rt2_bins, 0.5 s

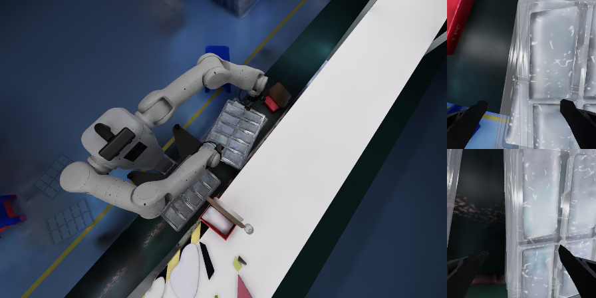R 280 265 157, -3 29 -96, -23 93 29, 82. L 224 674 164, -1 3 -100, 23 -97 -3, 82. Camera 468 90 1224, -17 21 -96, 77 64 0

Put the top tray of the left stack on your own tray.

0 128 128 119 128 128 128 128 127 127 119 128 128 128 129
